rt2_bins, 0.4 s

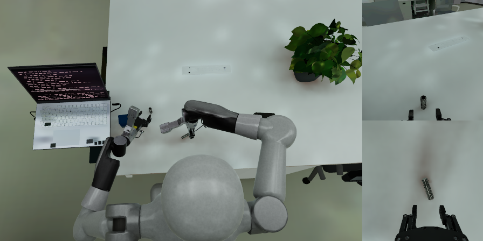R 400 -22 78, -1 1 -100, 98 18 -1, 45. L 492 211 90, 77 -36 -53, -43 -90 -1, 45. Camera 51 46 1277, 32 -2 -95, -4 -100 1

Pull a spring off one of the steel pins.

0 123 142 123 112 124 158 95 128 128 128 128 128 128 92
